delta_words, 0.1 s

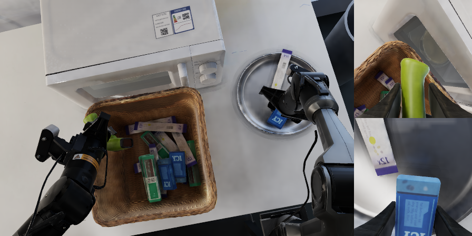R 219 843 191, -1 100 -3, 84 -1 -55, 43. L -240 633 115, -8 74 67, 52 -54 66, 31. Camera 889, -10 97 21, 100 10 0

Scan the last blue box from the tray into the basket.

R left 15 up 61 near 1 tipaway 5 ccw 2 tipleft 3 close 3 L tipaway 0 close 31
